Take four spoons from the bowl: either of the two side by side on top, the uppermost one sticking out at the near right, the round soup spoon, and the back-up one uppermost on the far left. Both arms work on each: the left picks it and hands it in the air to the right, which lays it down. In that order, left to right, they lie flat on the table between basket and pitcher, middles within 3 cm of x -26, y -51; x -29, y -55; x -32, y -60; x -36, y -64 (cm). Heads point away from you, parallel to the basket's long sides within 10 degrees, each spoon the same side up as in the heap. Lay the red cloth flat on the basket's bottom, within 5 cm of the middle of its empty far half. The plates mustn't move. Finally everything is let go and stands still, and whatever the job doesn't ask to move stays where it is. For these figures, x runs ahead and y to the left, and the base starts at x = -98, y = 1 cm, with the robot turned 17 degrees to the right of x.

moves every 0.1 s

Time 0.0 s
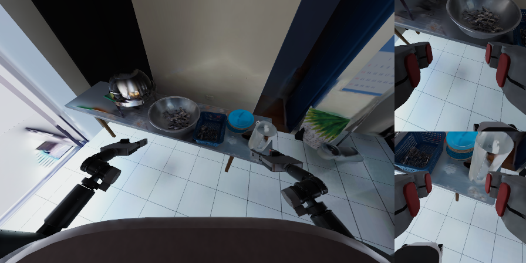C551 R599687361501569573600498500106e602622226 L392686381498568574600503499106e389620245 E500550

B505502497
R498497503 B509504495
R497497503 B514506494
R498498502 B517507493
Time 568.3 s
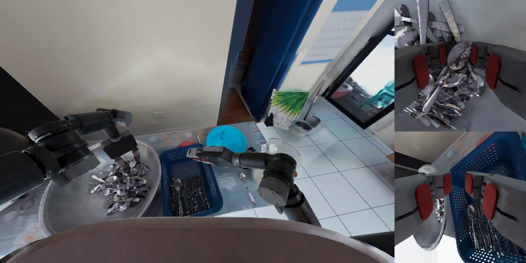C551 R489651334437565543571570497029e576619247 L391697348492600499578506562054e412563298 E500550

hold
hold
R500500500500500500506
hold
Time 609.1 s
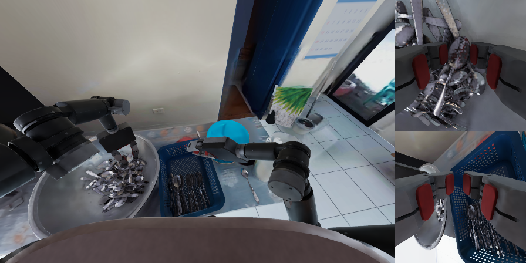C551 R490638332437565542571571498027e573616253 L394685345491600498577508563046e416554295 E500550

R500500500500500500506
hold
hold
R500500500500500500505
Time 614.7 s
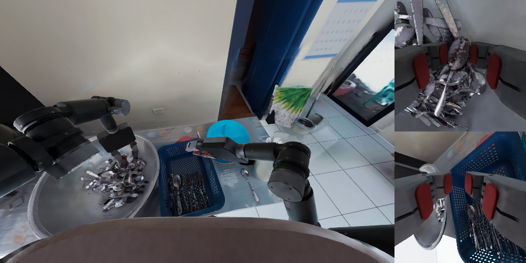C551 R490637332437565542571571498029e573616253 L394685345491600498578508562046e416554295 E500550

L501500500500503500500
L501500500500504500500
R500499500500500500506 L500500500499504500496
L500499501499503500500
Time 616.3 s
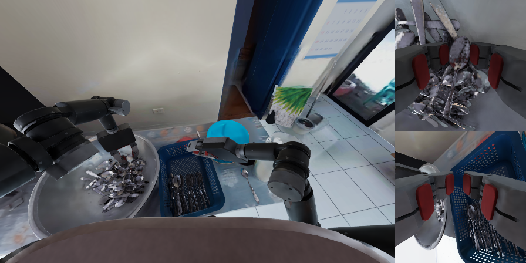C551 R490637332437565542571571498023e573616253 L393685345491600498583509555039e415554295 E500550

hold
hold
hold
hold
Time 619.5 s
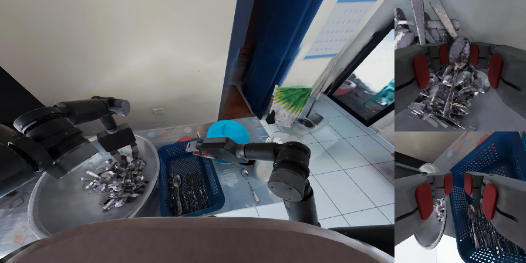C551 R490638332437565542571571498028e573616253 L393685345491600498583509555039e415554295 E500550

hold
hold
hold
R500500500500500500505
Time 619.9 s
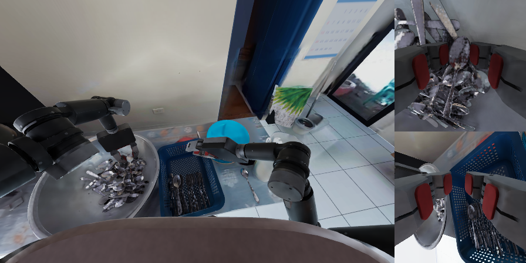C551 R490638332437565542571571498030e573616253 L393685345491600498583509555039e415554295 E500550

L501499501
L500498501
L500497500
L501497500
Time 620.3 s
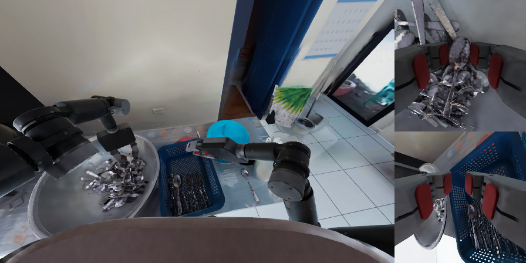C551 R490638332436565542571571498029e573616253 L393684345491600498583509555039e415554295 E500550

L501497501
L500497501
R500500500500500500505
hold
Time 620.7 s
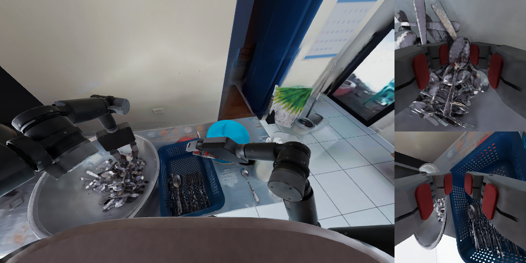C551 R490638332436565542571571498026e573616253 L393683345491600498583509555039e415553295 E500550

hold
R500499500500500500505
hold
hold
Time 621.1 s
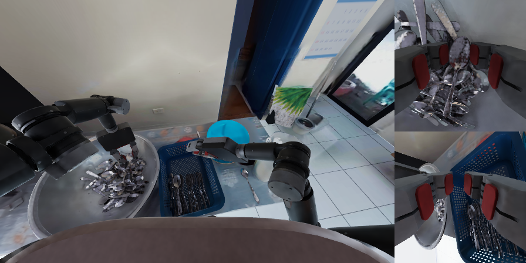C551 R490637332436565542571571498026e573616253 L393683345491600498583509555039e415553295 E500550

hold
R500500500500500500505
hold
hold
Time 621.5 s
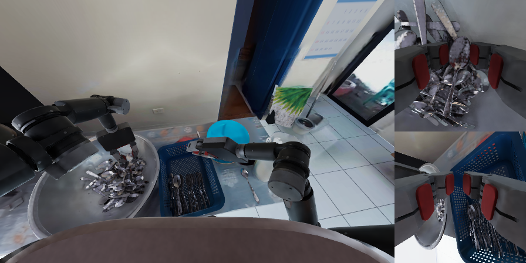C551 R490637332436565542571571498027e573616253 L393683345491600498583509555039e415553295 E500550

R500499500500500500506
hold
hold
hold
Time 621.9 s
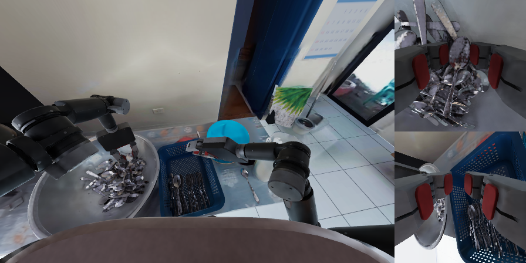C551 R490637332436565542571571498029e573616253 L393683345491600498583509555039e415553295 E500550

hold
hold
hold
R501500500500500500506
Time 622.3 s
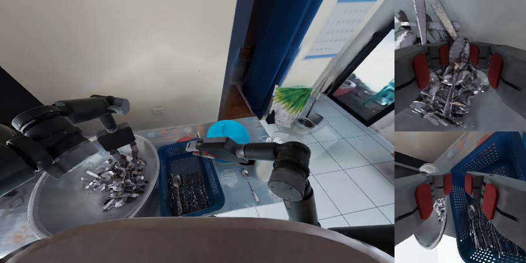C551 R490637332436565542571571498030e573616253 L393683345491600498583509555039e415553295 E500550

hold
hold
R500500500500500500505
hold
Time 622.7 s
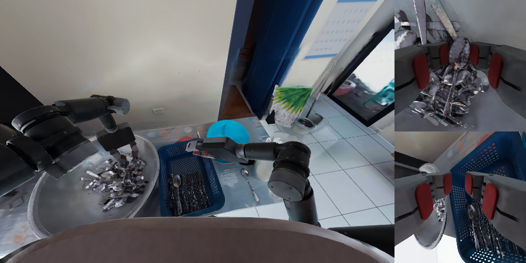C551 R490638332436565542571571498027e573616253 L393683345491600498583509555039e415553295 E500550

hold
hold
hold
hold
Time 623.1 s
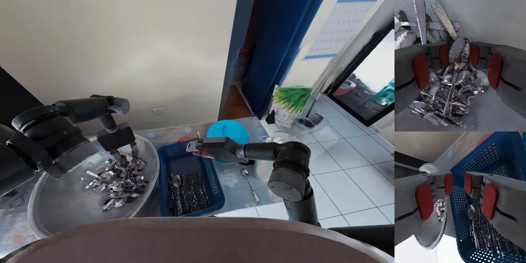C551 R490638332436565542571571498026e573616253 L393683345491600498583509555039e415553295 E500550

hold
R500499500500500500506
hold
hold
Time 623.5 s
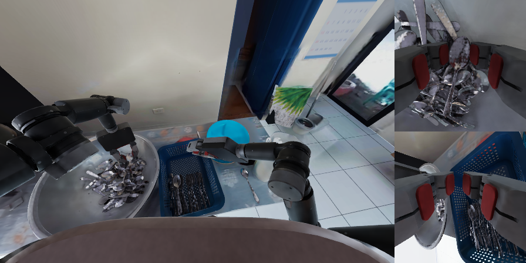C551 R490637332436565542571571498027e573616253 L393683345491600498583509555039e415553295 E500550

hold
hold
hold
hold
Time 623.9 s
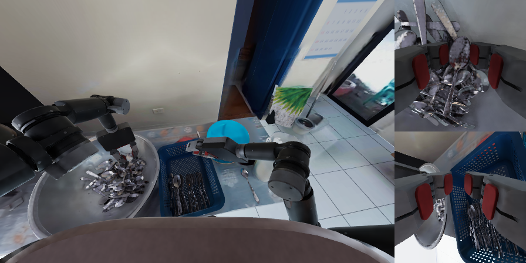C551 R490637332436565542571571498028e573616253 L393683345491600498583509555039e415553295 E500550

hold
hold
hold
R501500500500500500506
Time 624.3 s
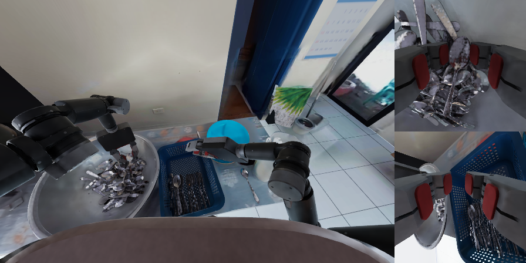C551 R490637332436565542571571498031e573616253 L393683345491600498583509555039e415553295 E500550

hold
hold
hold
hold
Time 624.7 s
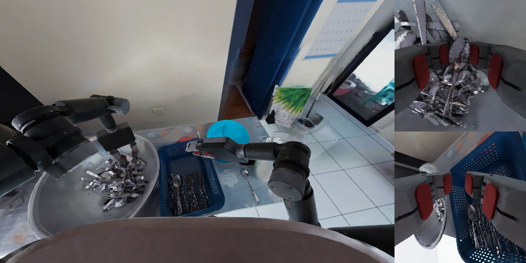C551 R490638332436565542571571498031e573616253 L393683345491600498583509555039e415553295 E500550

hold
hold
R500499500500500500505
hold
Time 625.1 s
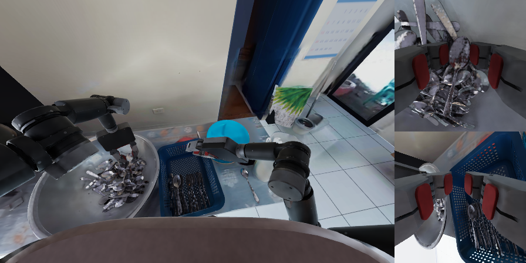C551 R490638332436565542571571498029e573616253 L393683345491600498583509555039e415553295 E500550

hold
R500500500500501500505
hold
hold
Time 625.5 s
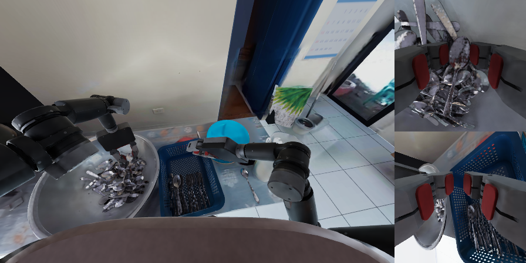C551 R491638332437565542571570498025e573616253 L393683345491600498583509555039e415553295 E500550

hold
R500499500500500500505
hold
hold
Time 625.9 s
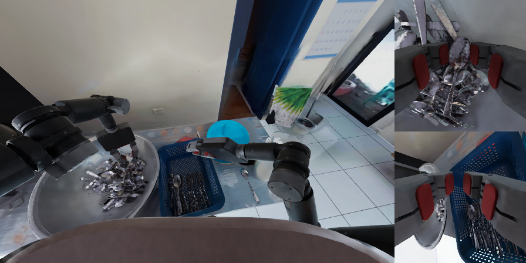C551 R490638332436565542571571498027e573616253 L393683345491600498583509555039e415553295 E500550

hold
hold
hold
hold
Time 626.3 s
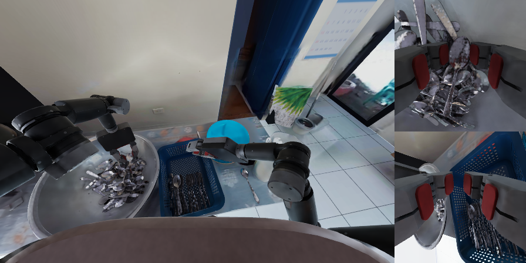C551 R490638332436565542571571498025e573616253 L393683345491600498583509555039e415553295 E500550

hold
hold
hold
hold
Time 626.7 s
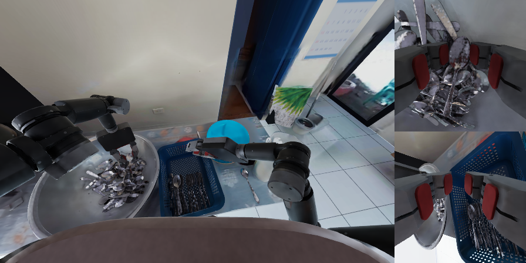C551 R490638332436565542571571498030e573616253 L393683345491600498583509555039e415553295 E500550

hold
hold
hold
R500500500500500500505
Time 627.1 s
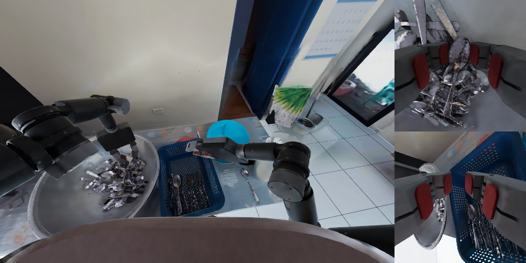C551 R490638332436565542571571498030e573616253 L393683345491600498583509555039e415553295 E500550

hold
hold
hold
hold
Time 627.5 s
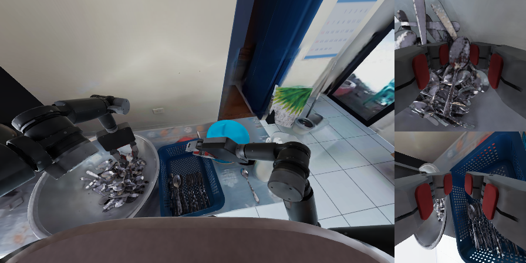C551 R490638332436565542571571498028e573616253 L393683345491600498583509555039e415553295 E500550

hold
hold
R500499500500500500506
hold
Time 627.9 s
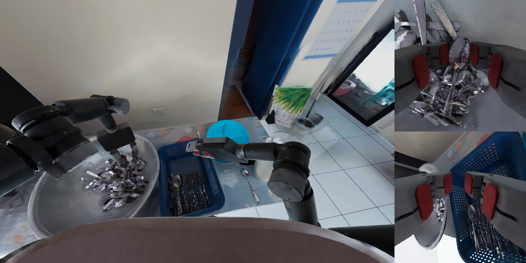C551 R490638332436565542571571498027e573616253 L393683345491600498583509555039e415553295 E500550

hold
hold
hold
hold
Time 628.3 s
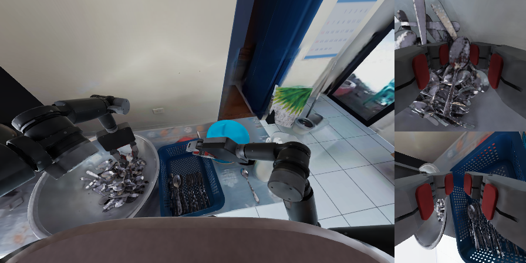C551 R490638332436565542571571498025e573616253 L393683345491600498583509555039e415553295 E500550

hold
R500500500500500500506
hold
hold
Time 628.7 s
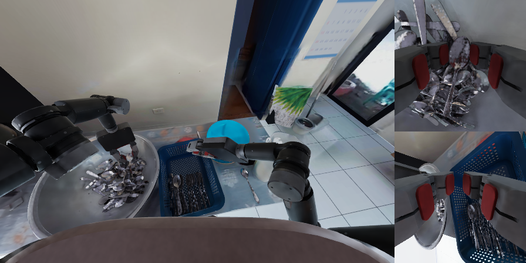C551 R490638332436565542571571498023e573616253 L393683345491600498583509555039e415553295 E500550

R501500500500500500505
hold
hold
hold
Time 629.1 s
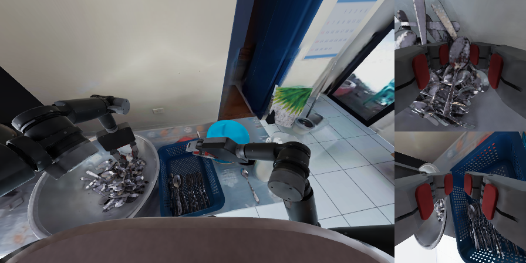C551 R490638332436565542571571498027e573616253 L393683345491600498583509555039e415553295 E500550

hold
hold
hold
R500499500500500500506
